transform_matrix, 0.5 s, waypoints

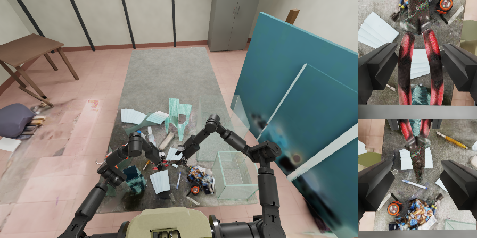R 416 -52 346, -4 51 -86, 100 5 -1, 55. L 409 38 314, 2 -31 -95, -100 -6 0, 54. Camera -42 -50 1268, 65 -3 -76, -7 -100 -2
right matrix: -0.037 0.999 -0.035 0.416 0.856 0.050 0.515 -0.052 0.516 -0.011 -0.857 0.346; gripper: 0.055
left matrix: 0.060 -0.998 0.021 0.409 -0.947 -0.063 -0.315 0.038 0.315 -0.001 -0.949 0.314; gripper: 0.054

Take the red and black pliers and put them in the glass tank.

right matrix: -0.052 0.998 -0.037 0.418 0.850 0.063 0.523 -0.038 0.524 -0.004 -0.851 0.339; gripper: 0.056
left matrix: 0.063 -0.998 0.018 0.409 -0.947 -0.066 -0.315 0.040 0.315 0.003 -0.949 0.313; gripper: 0.012
